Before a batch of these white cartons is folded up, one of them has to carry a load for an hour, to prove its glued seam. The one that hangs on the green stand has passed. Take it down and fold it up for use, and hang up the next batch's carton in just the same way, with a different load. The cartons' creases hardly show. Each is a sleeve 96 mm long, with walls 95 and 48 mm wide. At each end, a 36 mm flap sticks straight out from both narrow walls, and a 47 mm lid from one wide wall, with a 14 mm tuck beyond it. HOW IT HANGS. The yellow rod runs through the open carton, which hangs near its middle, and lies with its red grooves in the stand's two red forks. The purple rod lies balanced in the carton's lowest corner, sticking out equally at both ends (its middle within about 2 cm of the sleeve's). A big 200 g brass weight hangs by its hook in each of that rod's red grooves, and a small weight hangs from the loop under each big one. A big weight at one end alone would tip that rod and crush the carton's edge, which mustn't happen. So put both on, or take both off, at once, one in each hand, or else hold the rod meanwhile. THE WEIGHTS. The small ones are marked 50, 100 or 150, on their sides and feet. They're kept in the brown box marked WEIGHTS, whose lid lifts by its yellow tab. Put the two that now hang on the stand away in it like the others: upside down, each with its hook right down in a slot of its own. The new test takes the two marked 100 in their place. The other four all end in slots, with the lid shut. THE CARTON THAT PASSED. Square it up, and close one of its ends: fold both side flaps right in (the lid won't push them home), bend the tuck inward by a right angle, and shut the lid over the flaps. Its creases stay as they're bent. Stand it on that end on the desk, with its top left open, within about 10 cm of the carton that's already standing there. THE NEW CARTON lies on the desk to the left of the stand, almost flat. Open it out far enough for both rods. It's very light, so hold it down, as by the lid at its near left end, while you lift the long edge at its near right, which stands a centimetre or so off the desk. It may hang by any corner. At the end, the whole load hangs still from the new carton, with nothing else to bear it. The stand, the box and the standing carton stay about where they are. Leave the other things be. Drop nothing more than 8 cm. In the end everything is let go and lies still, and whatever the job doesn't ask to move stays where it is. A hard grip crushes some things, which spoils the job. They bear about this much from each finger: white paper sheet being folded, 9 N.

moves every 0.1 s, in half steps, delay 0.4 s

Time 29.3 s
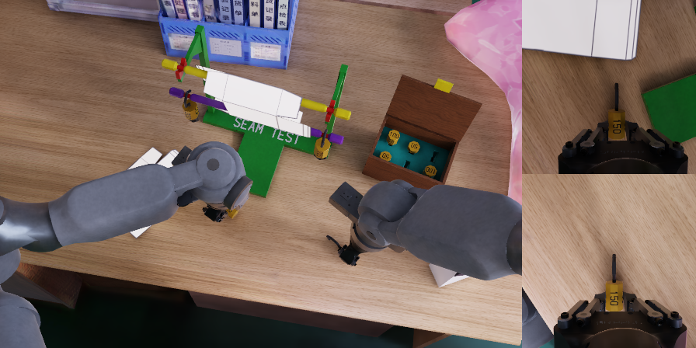C568 R544792323491599506569502573023e590646281 L484792347501599516562487577023e396711306

R502498504
hold
hold
hold
R500500502500498500522 L500500500500500500522
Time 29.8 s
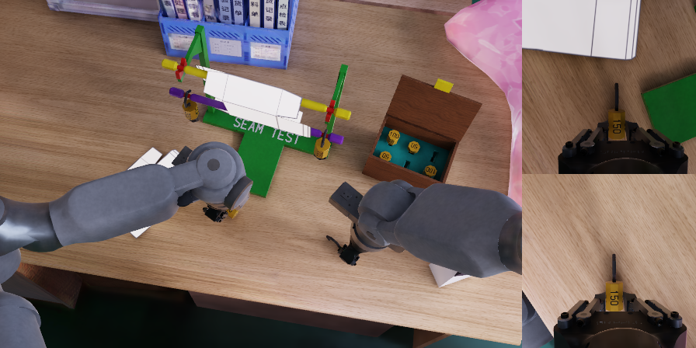C568 R545792323492600506568501573023e587644282 L484792347501599516563486577023e397711306

R500500500500500500522 L500500500500500500522
R500500500500500498517 L500500498500500500517
R500500500500500498505
hold
hold
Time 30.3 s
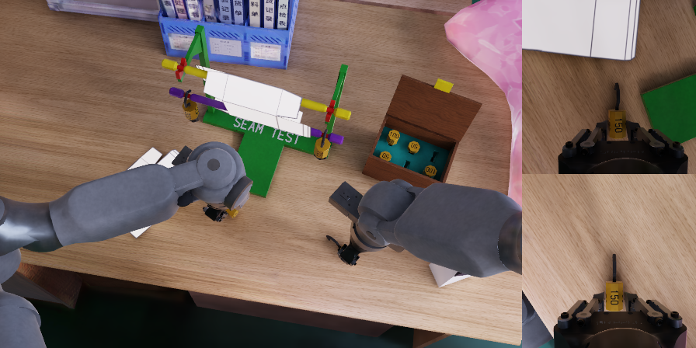C568 R544792323492599506568501573039e587644282 L484792347501599517562486577040e397711306

hold
hold
hold
hold
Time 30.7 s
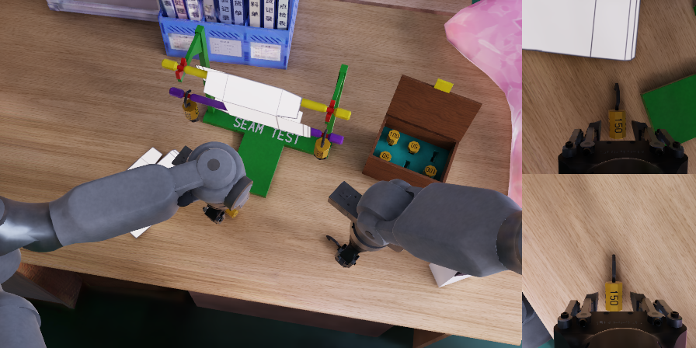C568 R545792323493600506568501573044e586644282 L484792347501599517563486577043e396711305

hold
L496500504e496500498
L485500511508506504500e490500495
L473498522518512507500e481500487
L465494522525518511500e473498483
L463488524529524512500e469496480
L463480524533530514500e462496474
L465470522537532516500e460494470
L475458515539534518500e460492470
L484448507539536518500e460490468
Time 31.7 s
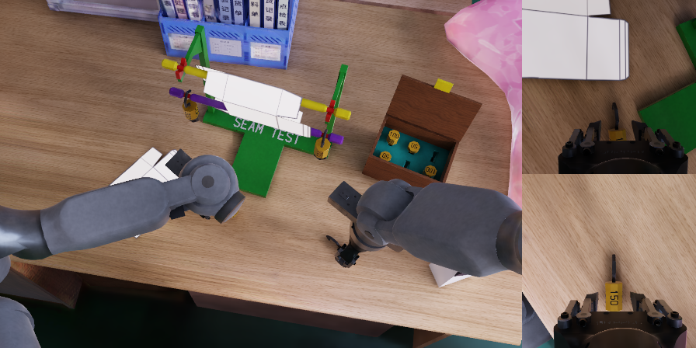C568 R544792323493600506568501573044e586644282 L476791353497594534573478565043e391711302

L494442498537536516500e460488466
L500440492533534514500e462486468
L507440486531532512500e466486470
L509442481527528511500e472488474
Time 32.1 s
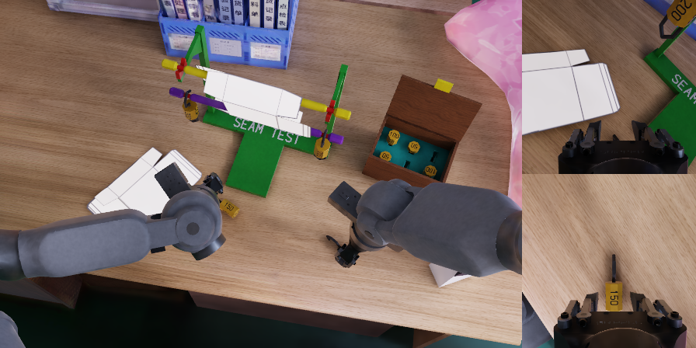C568 R544792323493600506568501573044e586644282 L469782360497579561589474538043e383709296

L511450479521522509500e479490479
L511460483516516507500e485494485
L509478487508510504500e492496492
L504494492e496498496
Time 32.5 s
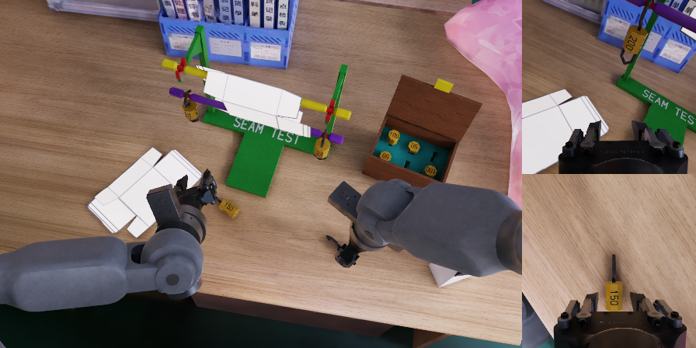C568 R544792323493600506568501573044e586644282 L469769359506562578597477511043e376706290

hold
hold
hold
hold
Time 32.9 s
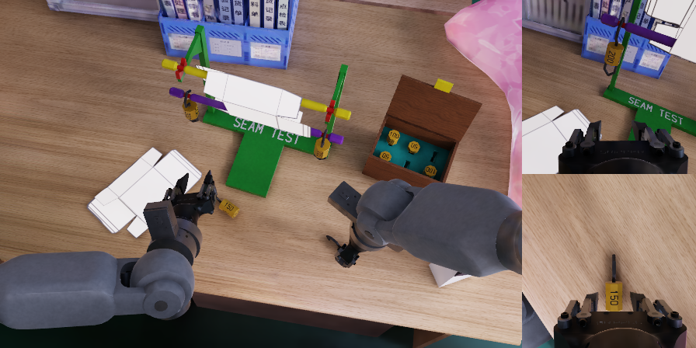C568 R544792323493600506568501573044e586644282 L470764357510556582598480502043e374705288

L499498512506500502500e500500502
L492492542516500501500e500494504
L482490575528502500500e498488504
L472480602540504504500e498482506
L468478604547508509500e500482508
L473474594551514513500e500480508
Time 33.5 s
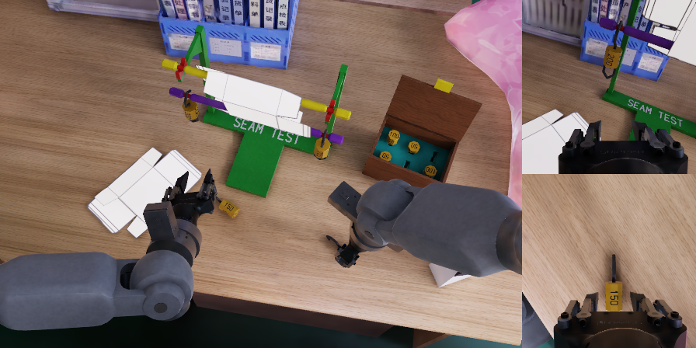C568 R544792323493600506568501573044e586644282 L470763360511552585598479500043e374704288

L478478573549520517500e498480506
L485484551541524520500e496480504
L490490531531522516500e496482502
L493496516519514511500e498490502
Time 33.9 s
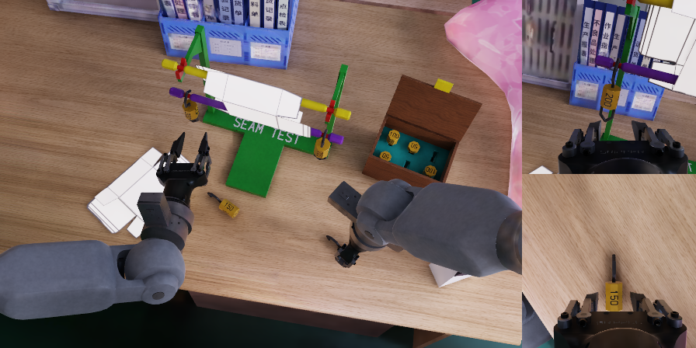C568 R544792323493600506568501573044e586644282 L467755380518521596598485485043e373701289

L494502506506504506500e500496502
L496500504
hold
hold
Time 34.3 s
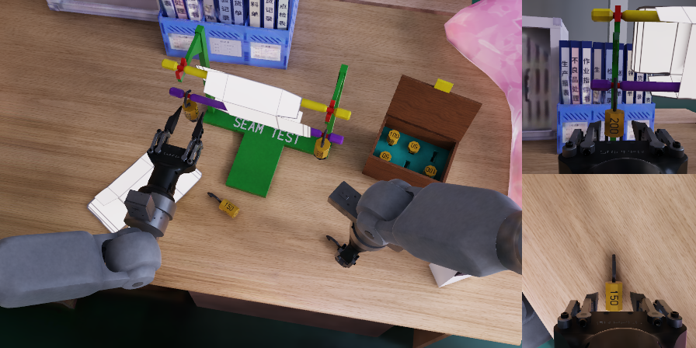C568 R544792323493600506568501573044e586644282 L467752387532501595595501468043e373698290

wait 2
R508500494504498504500e519500489
R525502477511498511500e558500463
R533500448517498523500e602504428
R514490423522498535500e624510399
R477474409524498543500e622518385
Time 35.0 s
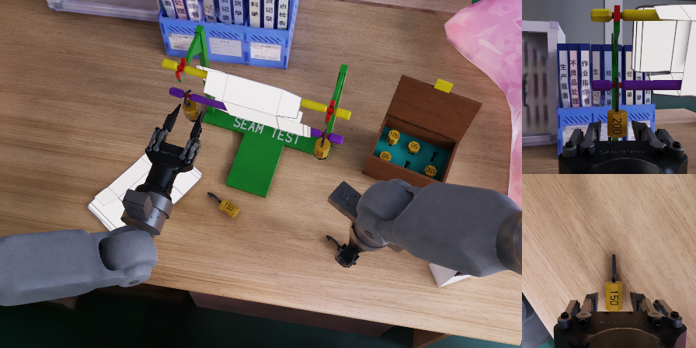C568 R544792324492599507567500574044e591644279 L466752387532500595595502468043e373698290

R451462417520498541500e598522392
R455468440512500529500e562518426
R479482475507500512500e524508467
R496496494
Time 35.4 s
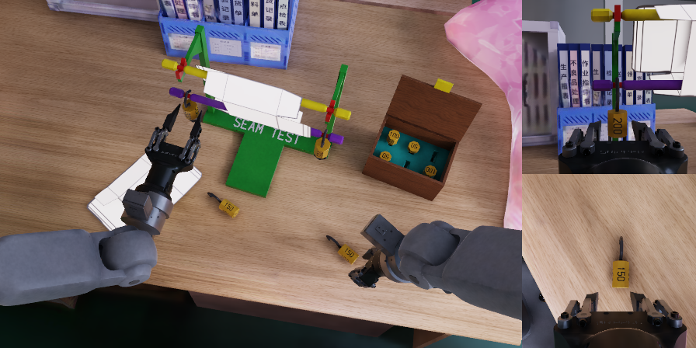C568 R546789313470592524565501576044e607646266 L466752387532500595595502468043e373698290

hold
hold
hold
R492498502500500504500e504506498
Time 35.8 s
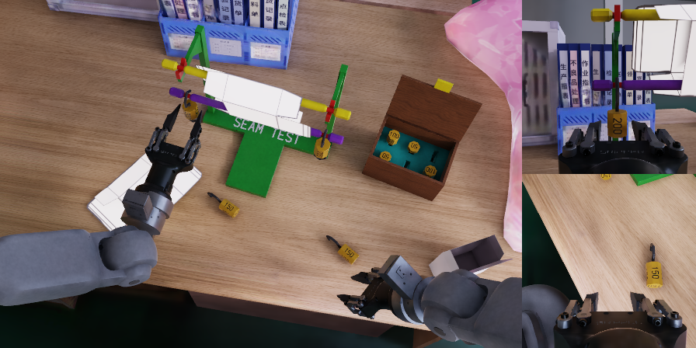C568 R541785305459587529564505577044e617648255 L466752387532500595595502468043e373698290

R474500509503500510500e510522499
R453500523507498520500e518544501
R438498532512498527500e524566499
R432494540514498533500e530582494
R430490546516500539500e531596486
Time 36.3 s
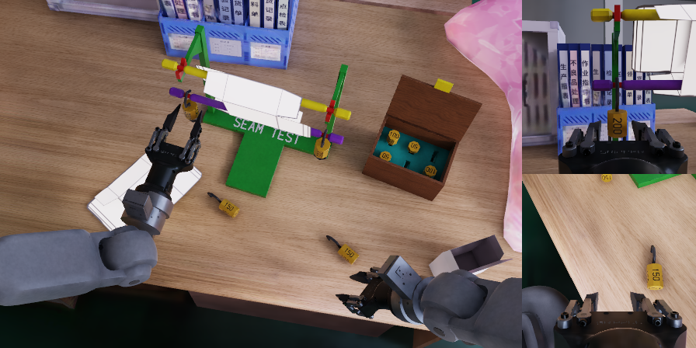C568 R538785306456585530563506577044e618651255 L466752387532500595595502468043e373698290

R445486553520504541500e531606476
R465486550520508539500e530608462
R493490546522510535500e527608448
R518496541524512533500e522602437
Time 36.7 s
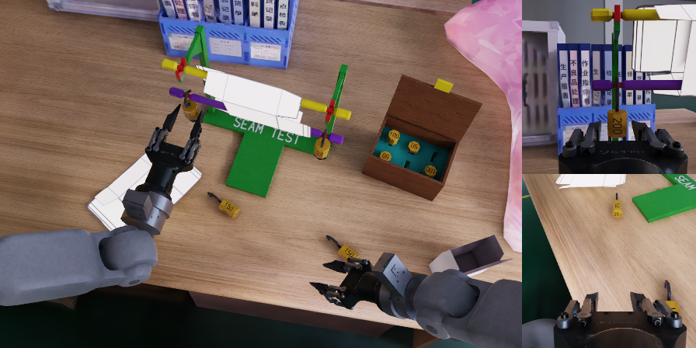C568 R524783314437568537559512580044e623665253 L466752387532500595595502468043e373698290

R548506531522514527500e518590427
R571516516521514519500e516576421
R586522503521514513500e511562417
R594532489518514507500e507548419
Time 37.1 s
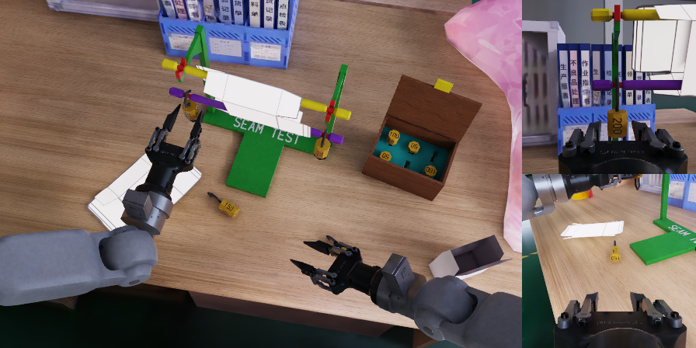C568 R519779324424541550559513579044e628685244 L466752387532500595595502468043e373698290

R595536477514512501500e506534426
R586536469510508497500e504522434
R574530470510506495500e503512446
R557524473508504496500e502508462
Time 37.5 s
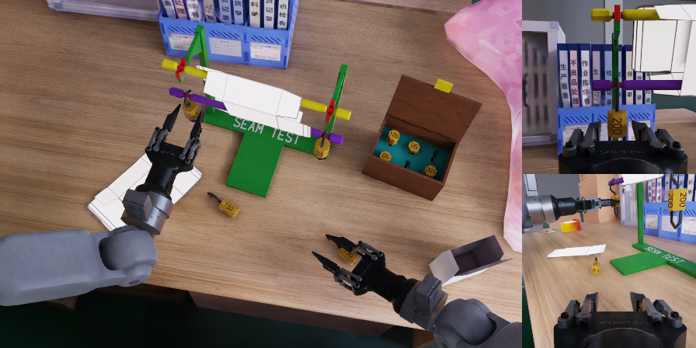C568 R534781325425524562565507576044e631699229 L466752387532500595595502468043e373698290

R535516482e501502476
R516508493e499500490
R506502498
hold
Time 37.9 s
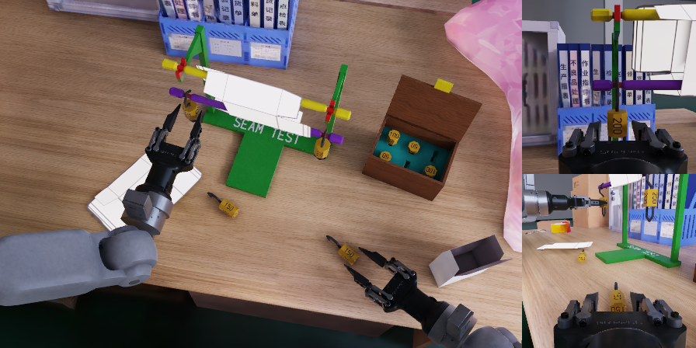C568 R548786319428520566568500574044e631703219 L466752387532500595595502468043e373698290

hold
hold
hold
hold
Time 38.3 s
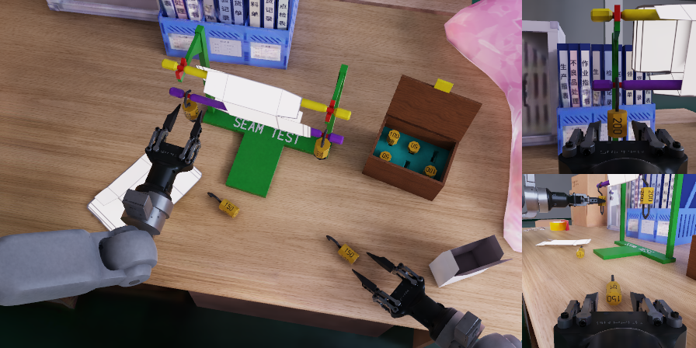C568 R550787318428521566568500573044e631704217 L466752387532500595595502468043e373698290

hold
hold
R490508509e496510508
R473522524e489528525
R466524528500498500500e488534531
R477512515e493520518
R494504506
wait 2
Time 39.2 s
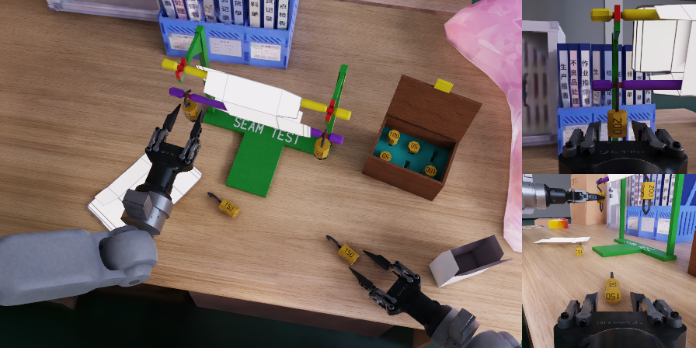C568 R546790321428521566567500574044e631706219 L466752387532500595595502468043e373698290

hold
hold
hold
R500500500500500500492
R500500500500500500492
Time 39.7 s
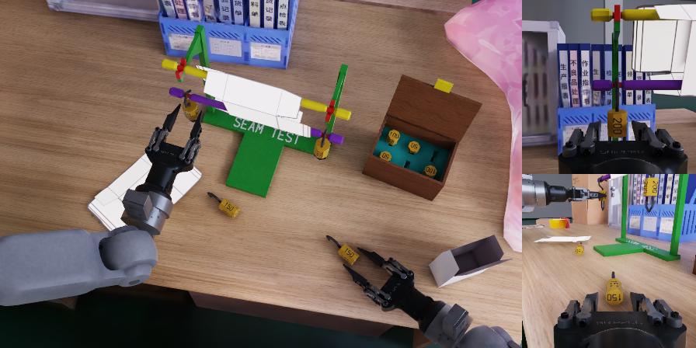C568 R546791322428521566567500574044e630708220 L466752387532500595595502468043e373698290

R500500500500500500484
R500500500500500500484
R500500500500500500484
R500500500500500500484
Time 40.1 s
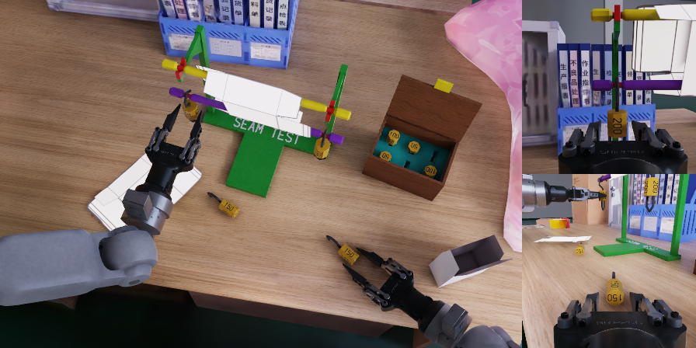C568 R546791322428521566567500574038e630708220 L466752387532500595595502468043e373698290

R500500500500500502486
R500500500500500502492
R500500500500500500492
R500500500500500500492
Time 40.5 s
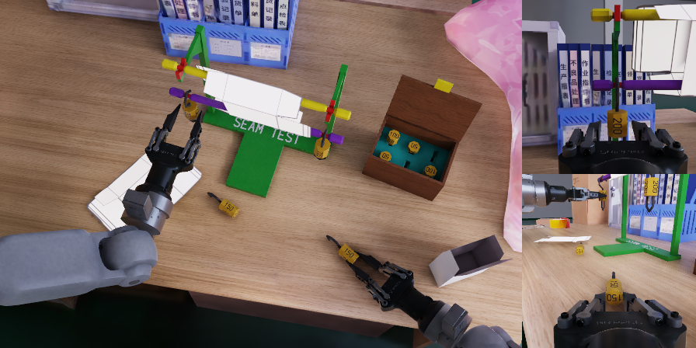C568 R546791322428521566567500574023e630708220 L466752387532500595595502468043e373698290

hold
hold
hold
hold
